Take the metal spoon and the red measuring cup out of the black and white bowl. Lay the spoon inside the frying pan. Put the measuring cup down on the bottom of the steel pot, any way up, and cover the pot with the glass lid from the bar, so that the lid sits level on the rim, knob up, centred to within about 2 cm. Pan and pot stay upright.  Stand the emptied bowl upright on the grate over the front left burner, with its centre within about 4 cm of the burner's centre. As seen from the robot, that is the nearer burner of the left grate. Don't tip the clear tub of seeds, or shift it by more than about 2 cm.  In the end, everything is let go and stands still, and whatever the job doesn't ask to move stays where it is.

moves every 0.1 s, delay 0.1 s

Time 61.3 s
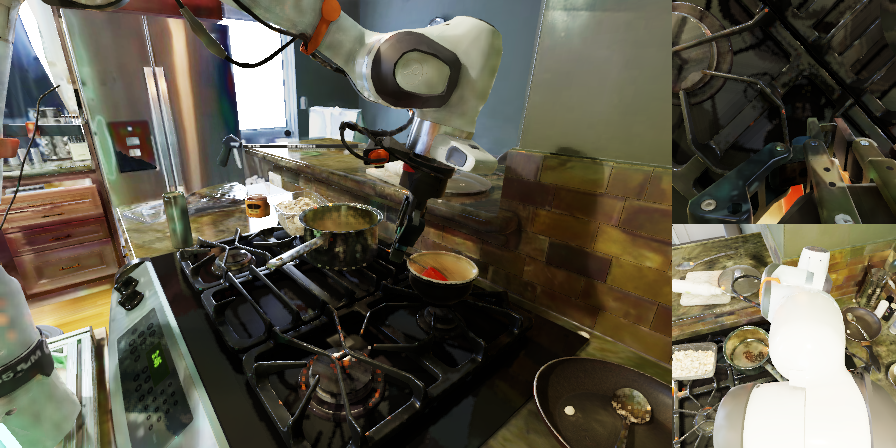C522 R525568382475597504516500599014e431462357

R501500500500500500485
R501500500500500500485
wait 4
R500492500
R500484501
R499468501
R496455500
R494447499
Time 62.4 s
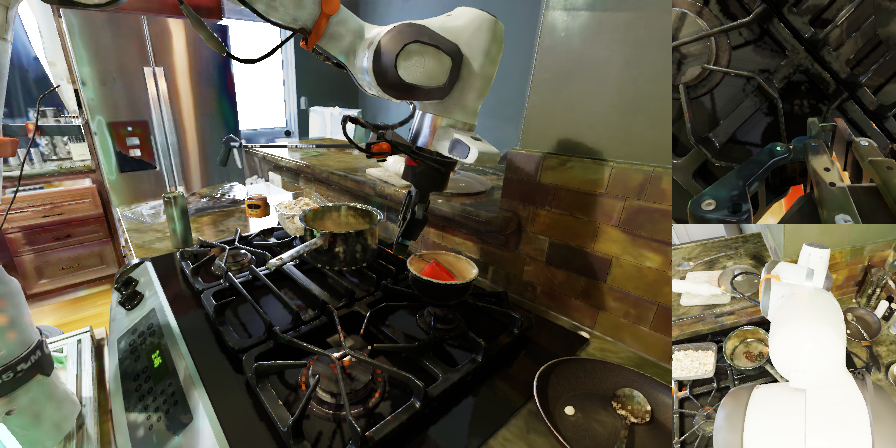C522 R527563383476597505515499599014e430461356

R492444499
R492454498
R493464498
R494480498
R494491497498501503490
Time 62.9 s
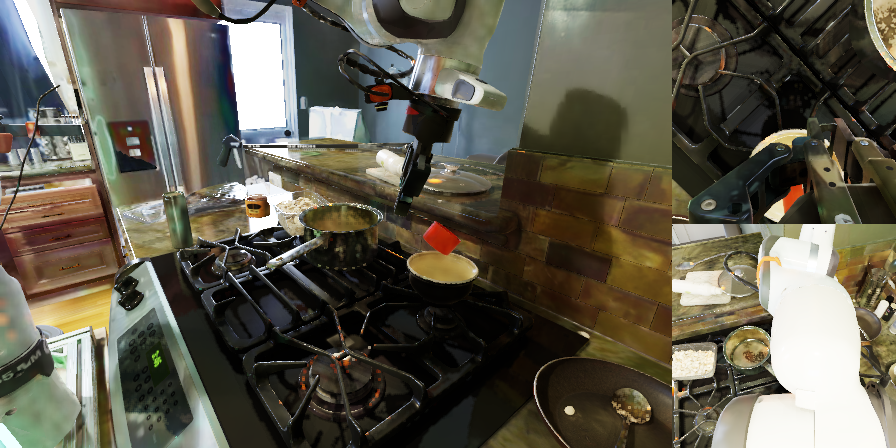C522 R526547383477597505516498599014e427459354

R494497497498500503490
R494499498498500503490
R495499498
R495499499
R497499499
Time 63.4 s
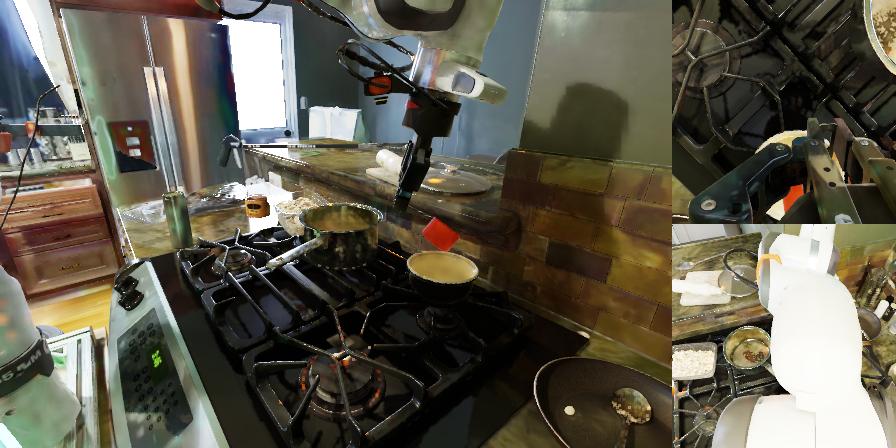C522 R526546383476597504516499599014e426459354

hold
hold
hold
R501502501
hold
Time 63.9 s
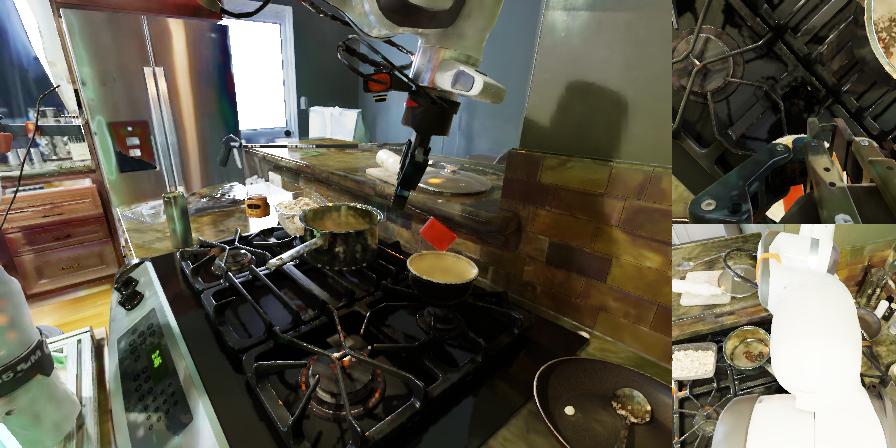C522 R525546383475597504516501599014e427459354

hold
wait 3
R494492507501497498490
R488484513501493496490
R478479523502489494490
R470477529502485492490
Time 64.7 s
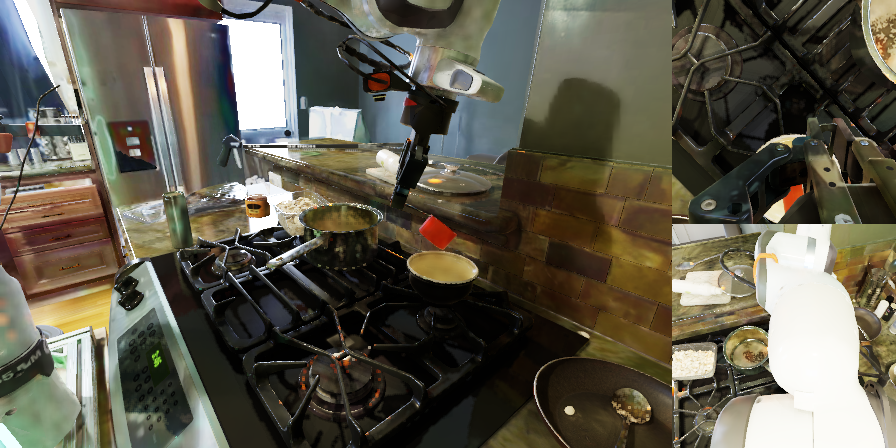C522 R524544385476597502513501599014e426458354

R464479531503484491490
R462488532504483490490
R461497531504483490490
R460503531504483490490
R468506521504486492490
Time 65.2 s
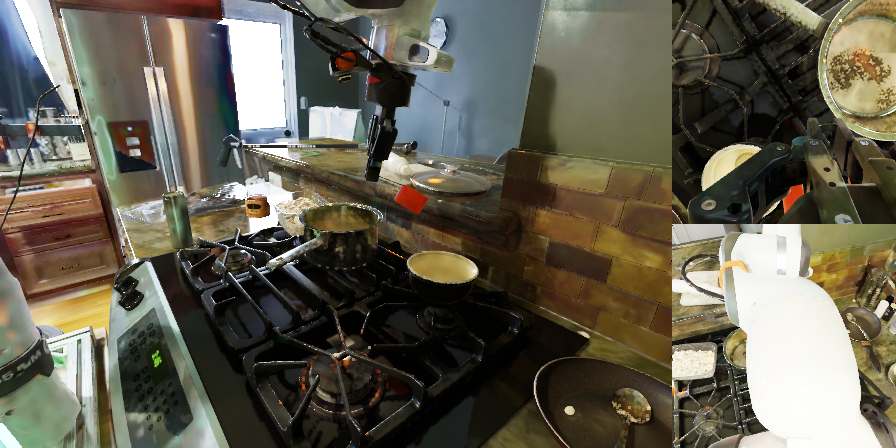C522 R513537400485599499494500600014e415453352

R468508522504486492490
R468508522504486492490
R465509527504485492490
R470508521504487493490
R470514521504485492490
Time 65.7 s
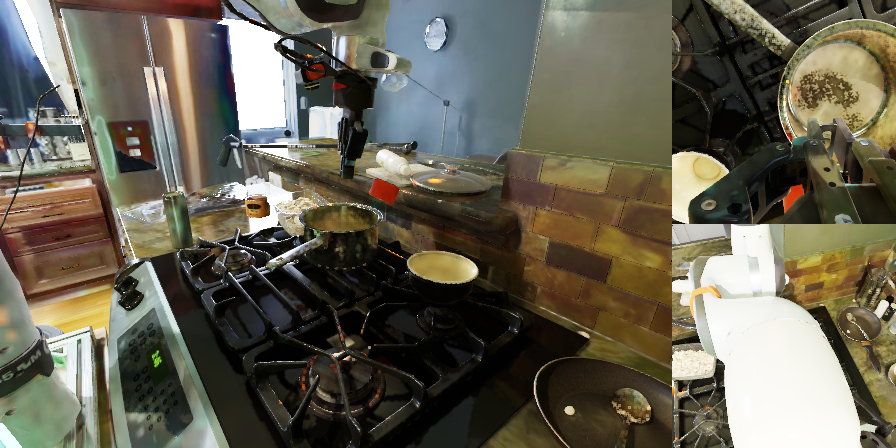C522 R503540411492600499479499598014e407450350

R472520520504483490490
R474522518504483491490
R479532511504482490490
R485540504504481490490
R490539498504484491490
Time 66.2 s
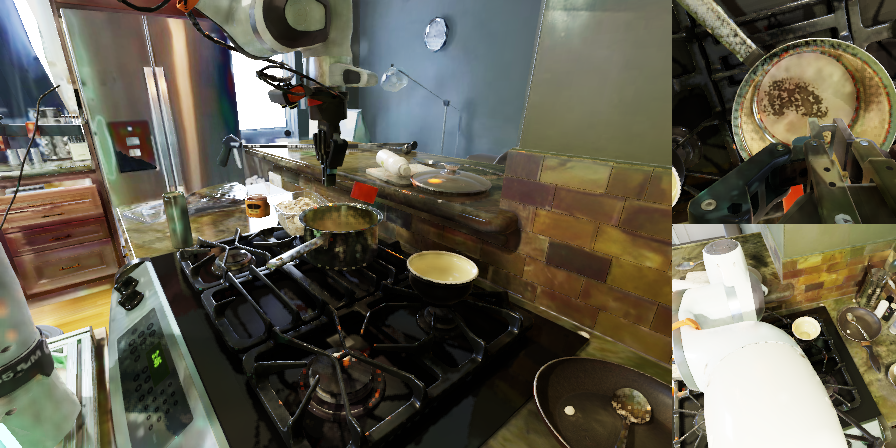C522 R496547419500600501463500593014e403449348

R492542495503487493490
R493541495503490495490
R495532496503493496490
R496531498502495497490
R498528499502496497490
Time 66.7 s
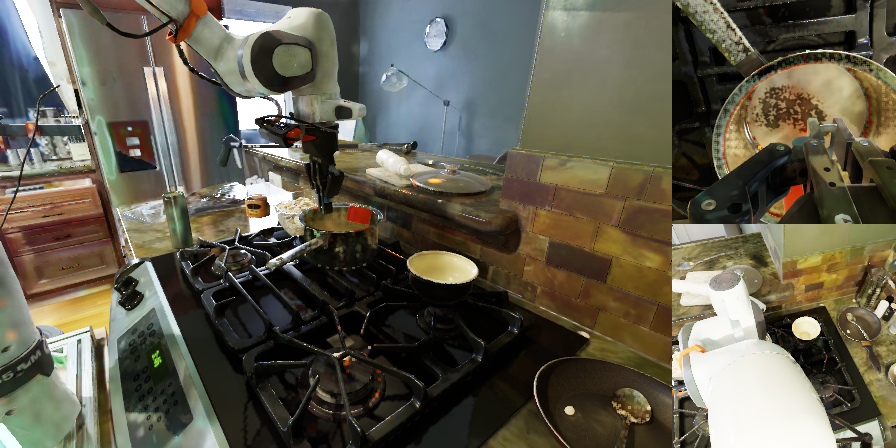C522 R495561418506600502453501588014e403449349

R499527499502496498490
R499525499502497498490
R499518499502497498490
R499516499502497498490
R499513499502497498490
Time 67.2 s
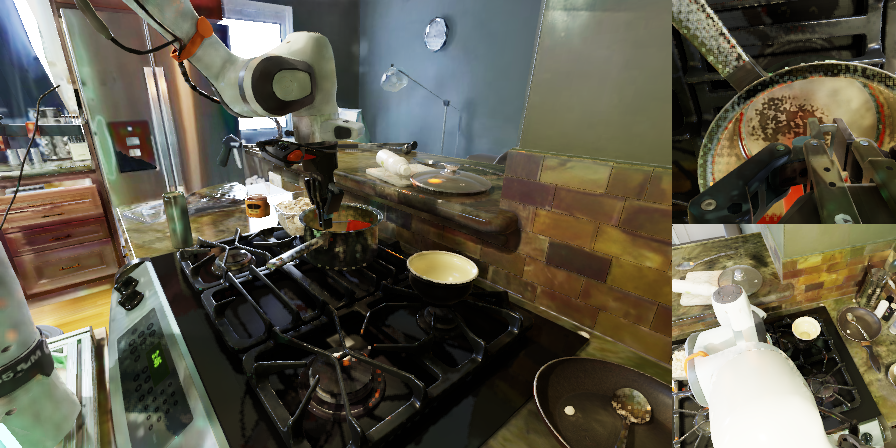C522 R495569418506600502452501588014e406450351

R499513499502497498490
R498513499502497498490
R498514499502498498490
R498514498502498498490
R499511498502498498490
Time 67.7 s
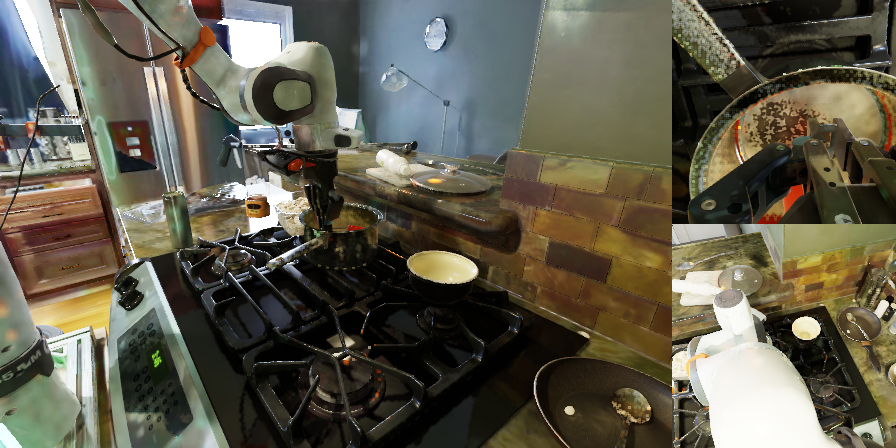C522 R495573418506600502452501588014e407451352

R499508498502498498490
R499505499502498498490
R499503498502498499490
R498503498502498499490
R498503498502498499490
R498503498502498499490
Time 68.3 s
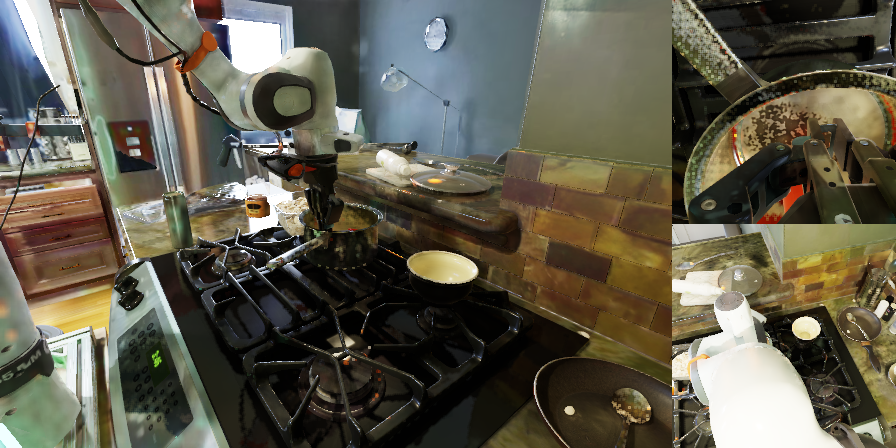C522 R495574418507600503452501587014e408451353

R498502498
R497501497
R496501497
R496500498
R497500498
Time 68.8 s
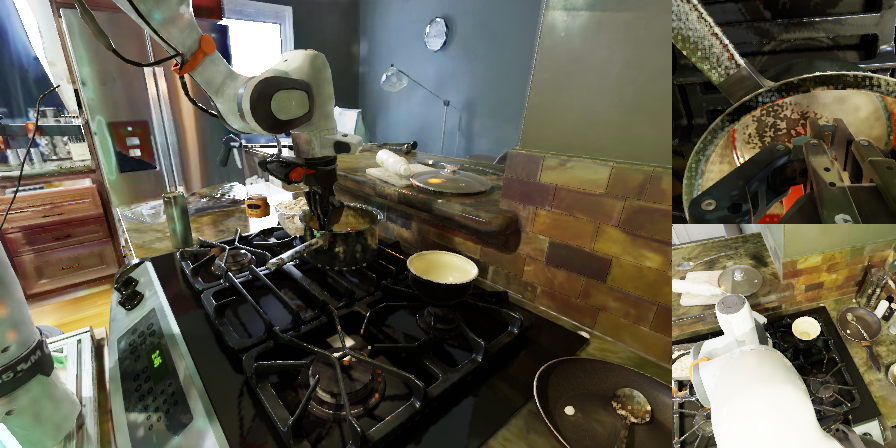C522 R495575418508600504450500587014e407451353

R498500499
hold
hold
hold
R500499500500500500520
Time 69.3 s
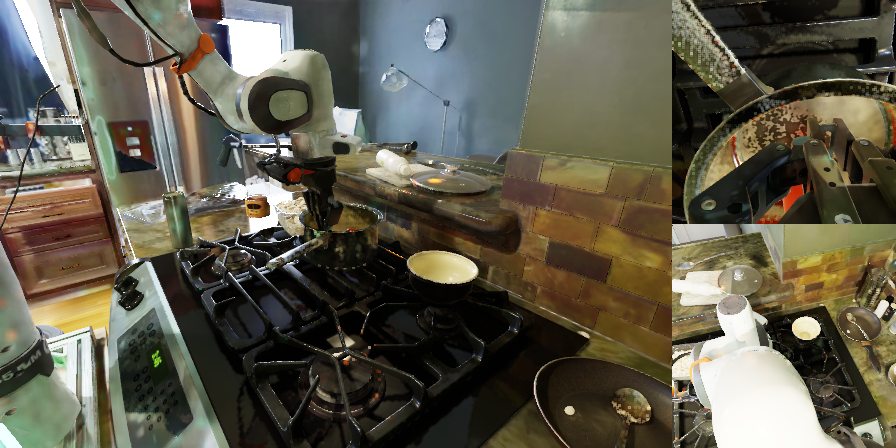C522 R494575418508600505450500587014e407451352

R500499500500500500520
R500499500500500500520
R501498501500500500512
R502496501
R502496501
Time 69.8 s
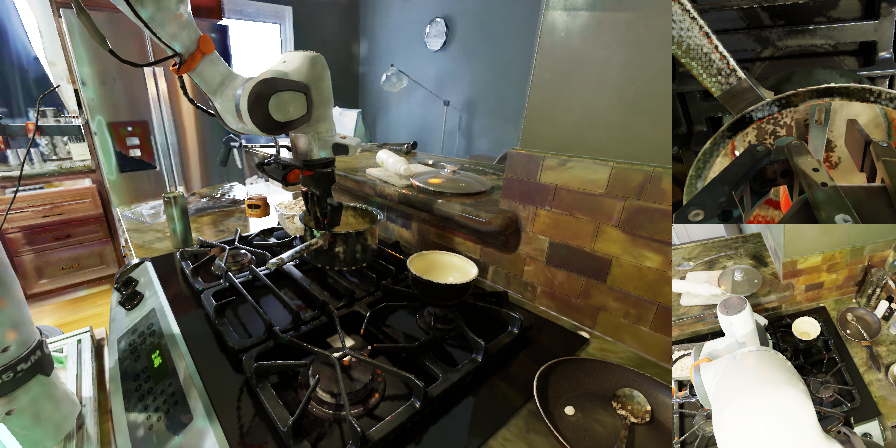C522 R494575418507600504450500587034e407450352

R502484501
R502473501
R504453503501500498500
R506438504501500497500
R509427506502500495500
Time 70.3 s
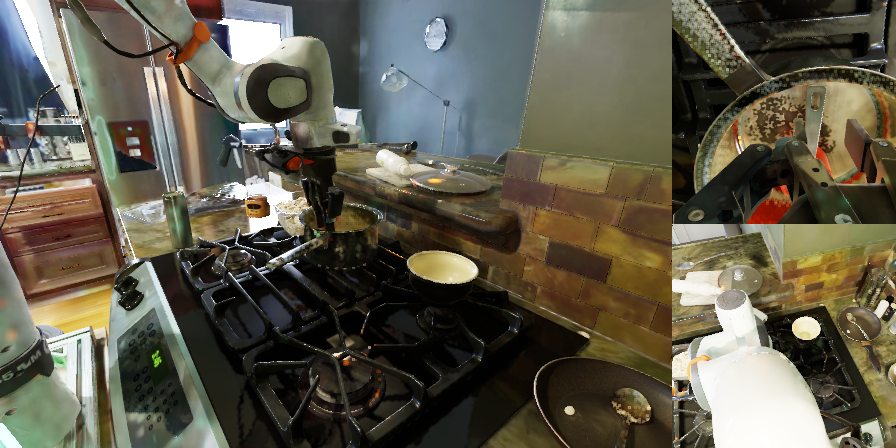C522 R495565419509599506451499587034e403449349

R511422507503500493500
R519425511503500491500
R527430515503500490500
R535449518502500491500
R540467521501500492500
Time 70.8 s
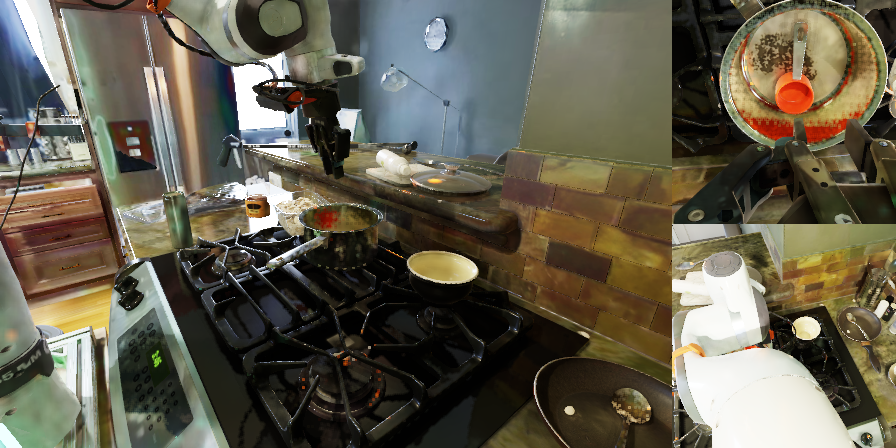C522 R501539423518597514450497587034e397448343

R544480522500500493500
R538492517498500495500
R543499520498500495500
R547503523499500494500
R553503527500500493500
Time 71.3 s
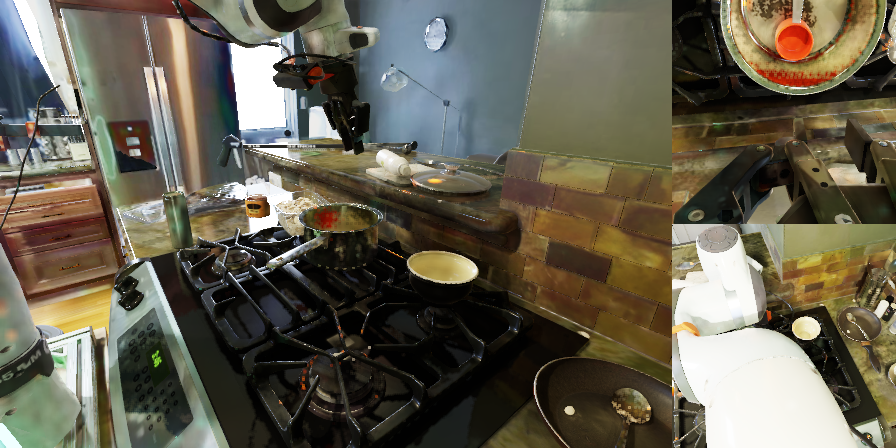C522 R511530428524596517450497587034e400449346

R545504523500500494500
R547505524500500494500
R549506526500500494500
R554505529501500493500
R546506525501500494500
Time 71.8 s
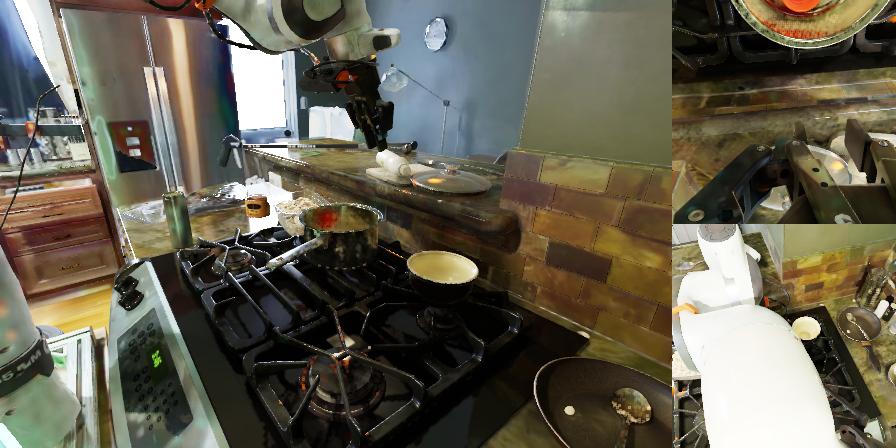C522 R524530435530594519450498587034e409451353

R547507526501500494500
R549507527501500494500
R553506530502500494500
R544506526502500495500
R546507528502500495500
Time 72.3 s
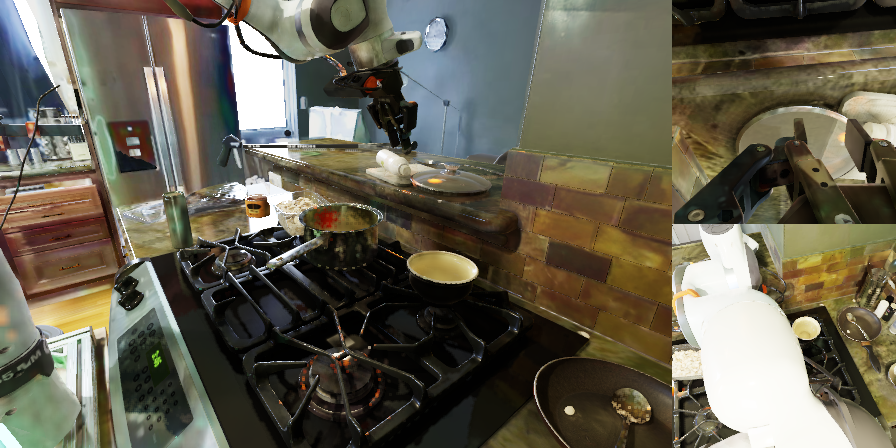C522 R539530442536591520451500587034e418457361

R547507530503500495500
R552506533503500494500
R543507528503499495500
R543508528503499495500
R540508527503499495500
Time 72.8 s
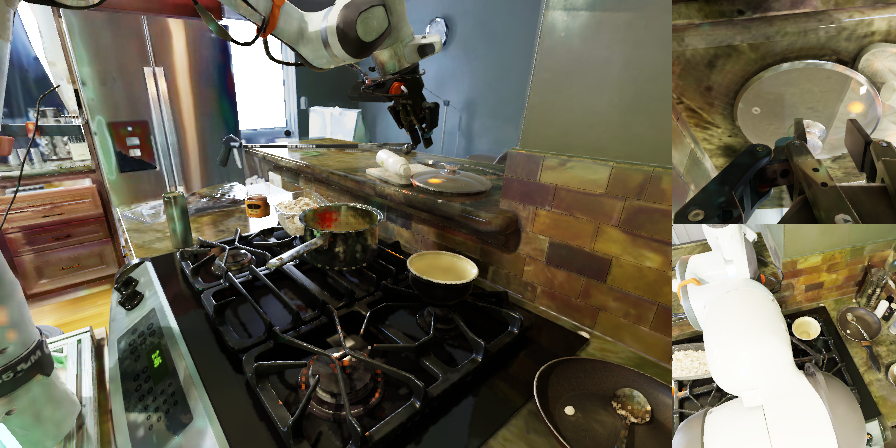C522 R551531447540589522451500587034e426463366

R538507526503500495500
R535507525503500496500
R531507523503500497500
R525506520503499497500
R521506518502499498500
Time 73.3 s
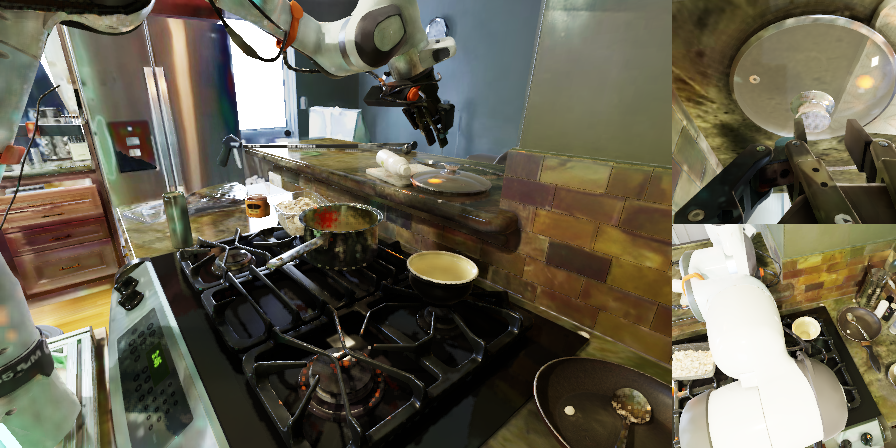C522 R561531452544587524451501587034e433469371

R518506516
R517506515
R516508514502500499500
R515508514
R514509513501500499500
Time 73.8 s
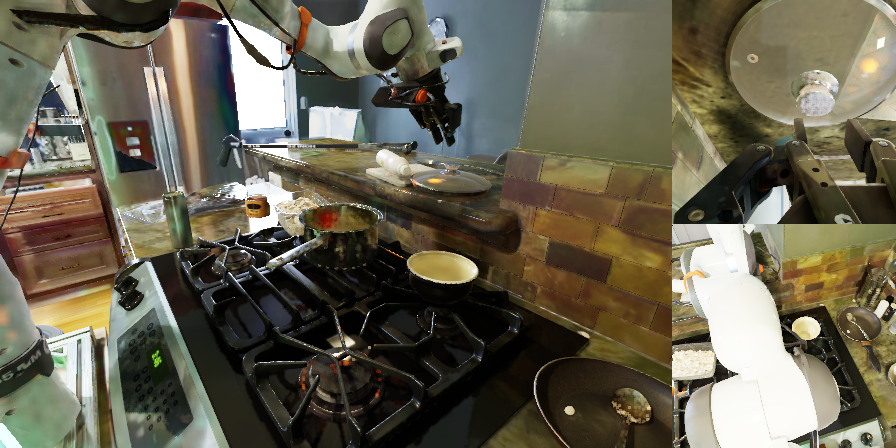C522 R566531455546585525451501587034e436473373

R512508512
R509508510
R507508509
R505508507
R504508507
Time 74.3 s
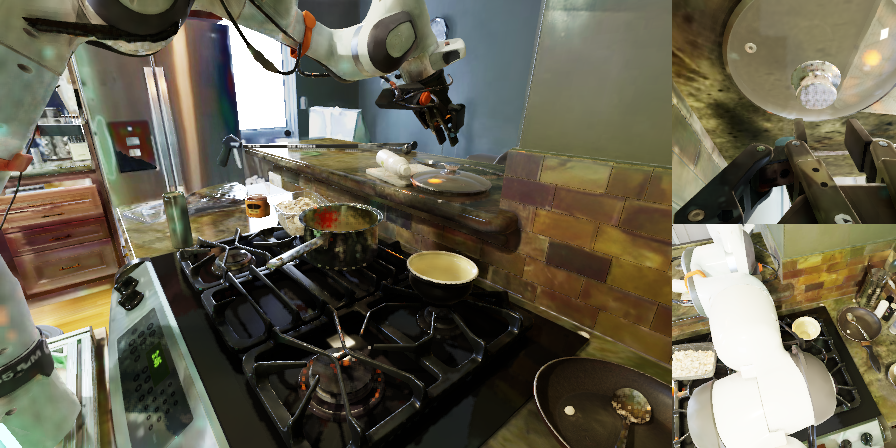C522 R568531457547585525451501587034e438475374

R504508507
R504507506
R503506504
R502503502
hold
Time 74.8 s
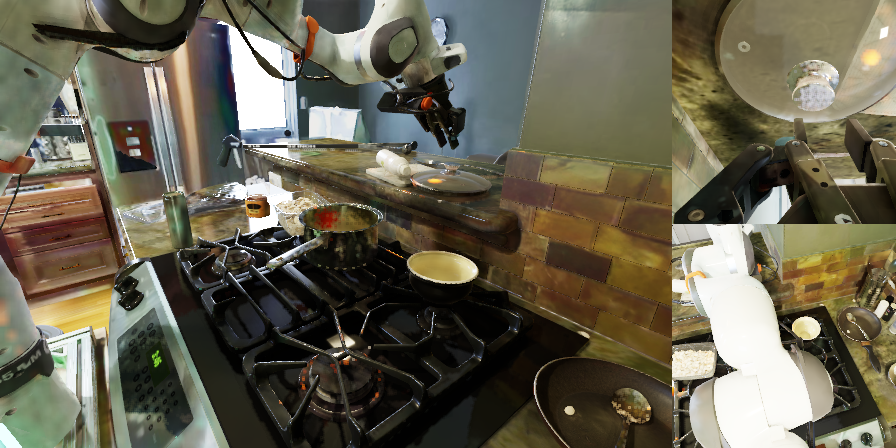C522 R569533458546585526450500587034e439477375

R499498499
R498498498
R498499498
R498500498
R498500498
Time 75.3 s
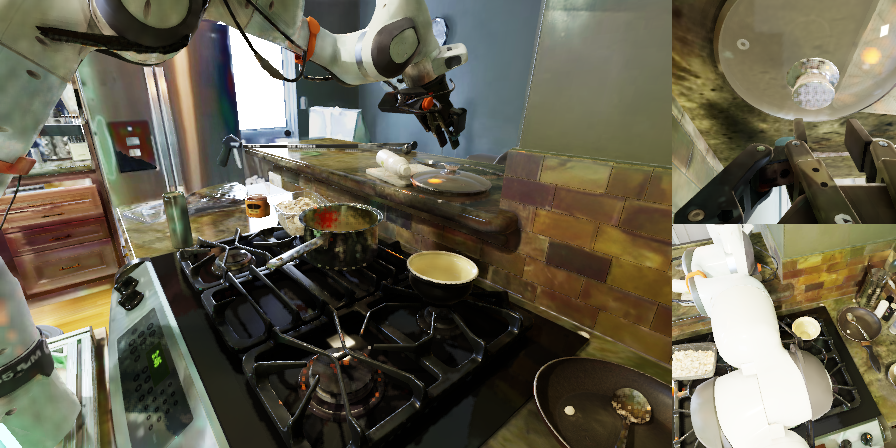C522 R569533459546585526451500587034e440478375

R498500498
R498500498
R498500498
R498500498
R498500499
R498500499
R498500499
R498500499
R498500499
hold
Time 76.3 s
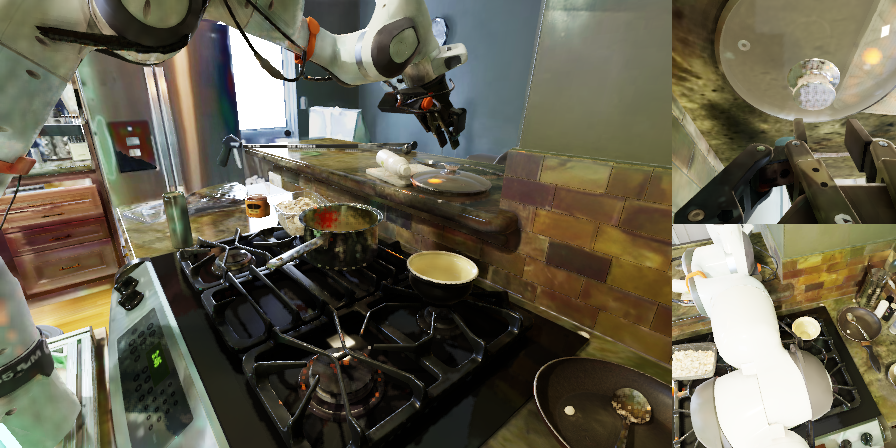C522 R569533458546585526451500587034e440478375

hold
hold
hold
hold
hold
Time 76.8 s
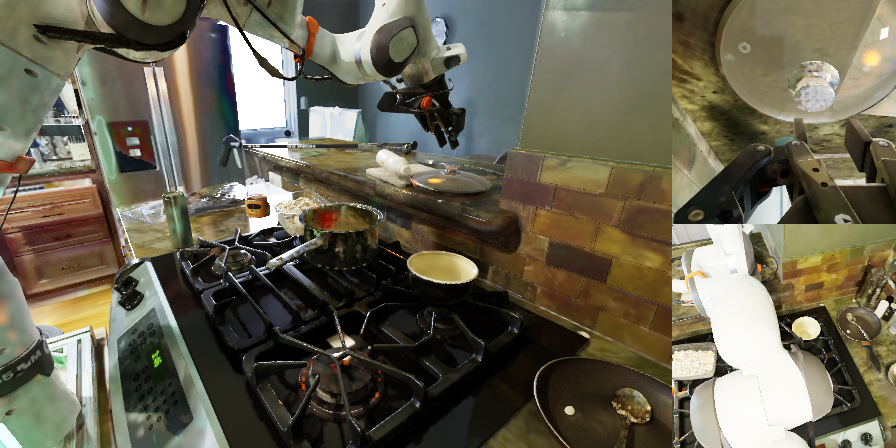C522 R569533458546585526451500587034e439477375

R504509502500499500540
R507518503500499500540
R510525505500499500540
R514528506501499499532
R516527507501499498523
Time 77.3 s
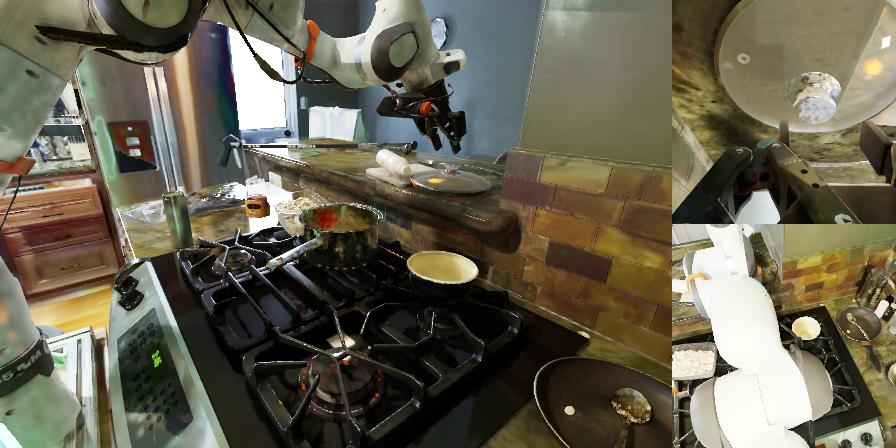C522 R568537458545586525451500587060e440478375

R517522508502499497514
R517517509502499497506
R516512509502499497500
R516509509502499497500
R517508509502499497500
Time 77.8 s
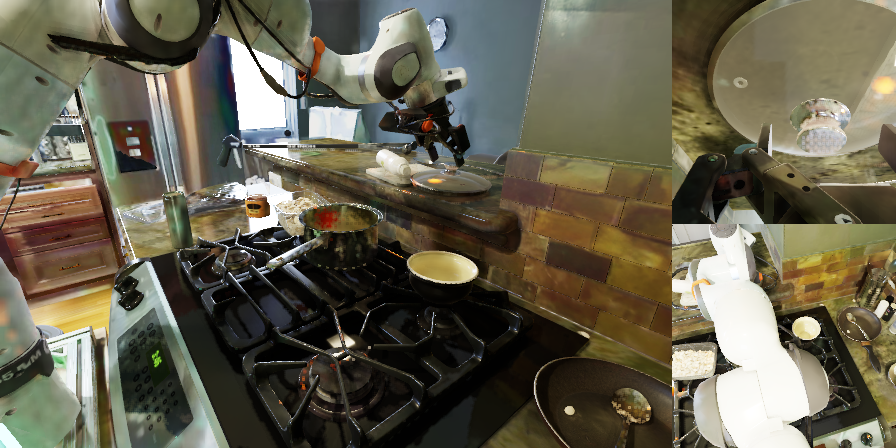C522 R570545458544587524451501587078e442481376

R517508509503499497500
R517509509503499497500
R516507509503499497500
R515505509502499497500
R514502509502499497500
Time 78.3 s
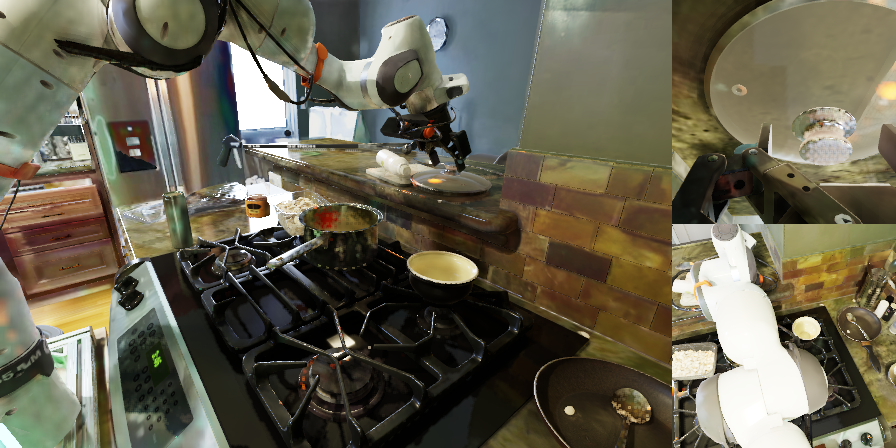C522 R571548458544587524451500587078e443483377

R514500509502499497500
R513500508502499497500
R513501508502499497500
R512501507502499497500
R509500505502499498500
